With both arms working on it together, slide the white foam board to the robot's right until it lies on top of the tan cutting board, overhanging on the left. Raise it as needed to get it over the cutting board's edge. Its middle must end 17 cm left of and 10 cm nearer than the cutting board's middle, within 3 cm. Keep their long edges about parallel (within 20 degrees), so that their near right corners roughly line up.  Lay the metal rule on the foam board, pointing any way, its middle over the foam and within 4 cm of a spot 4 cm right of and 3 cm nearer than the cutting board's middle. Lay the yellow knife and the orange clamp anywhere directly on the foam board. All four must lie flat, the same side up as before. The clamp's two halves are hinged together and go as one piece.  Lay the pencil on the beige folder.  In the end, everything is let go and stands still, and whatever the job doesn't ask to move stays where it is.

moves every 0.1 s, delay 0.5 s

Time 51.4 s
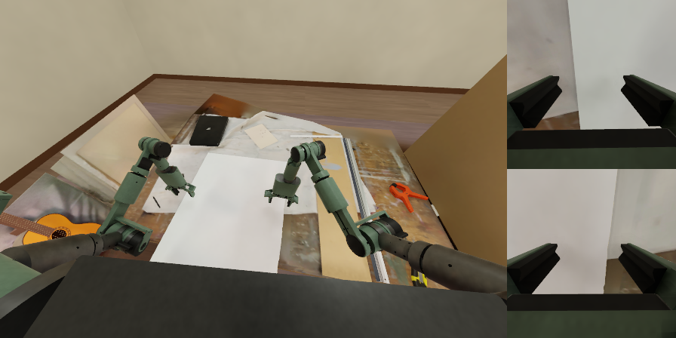C549 R525687353490599502597511480077e572626289 L409687367510599498598490481077e383634301 E505550

R501508500 L500507500
R500507500 L499507500
R500504500e508501503 L500504500
Re508501503
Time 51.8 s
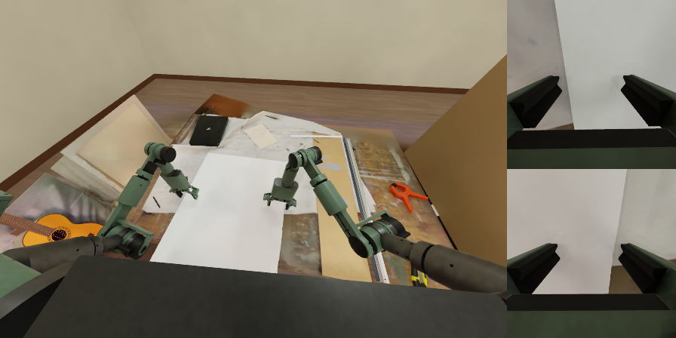C549 R524695353490599501598510480077e574627289 L411694367511599498597489480077e384635299 E505550

hold
hold
hold
R500499499 L499499500
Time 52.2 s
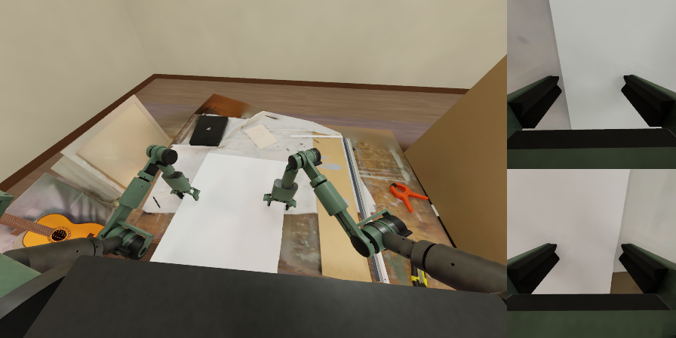C549 R524697353489599502597511480078e576628290 L412696367511599498597489481078e384636298 E505550

R500497500 L499497500
R497498500 L503498499
R493499501 L507500498
R492500502e504496509 L509500498
R491499502e505496510 L509499498
R495493502 L506494499
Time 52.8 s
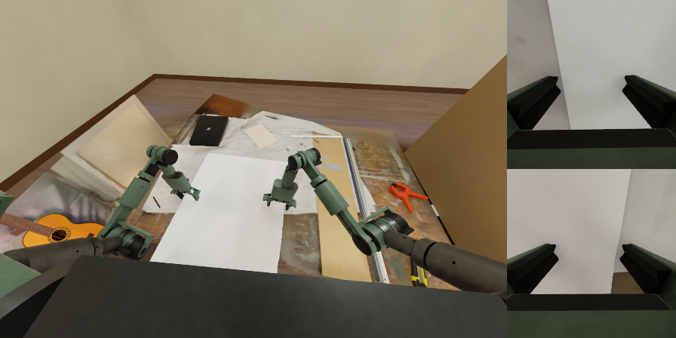C549 R524697353489599502597511480079e577628291 L412697367511599498597489481079e384636298 E505550

R496489501 L504489500
R496489501 L504489500
R496490501 L504490500
R496494500e506498506 L503495500
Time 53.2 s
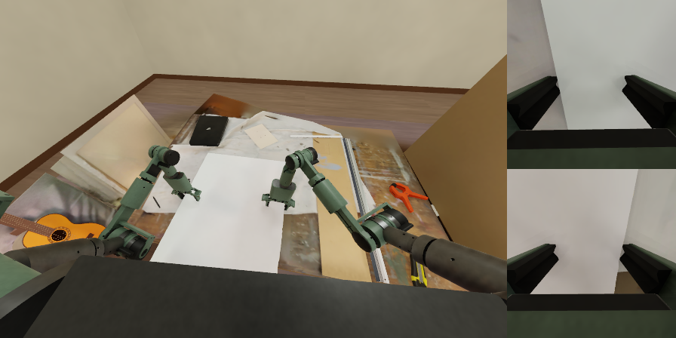C549 R522697353490600502597510480079e577626293 L413697367510600498598490481079e386636298 E505550

R496498500e507499505 L503499500
R497499501 L504499500
R497499500 L503499500
R496498500 L503500500
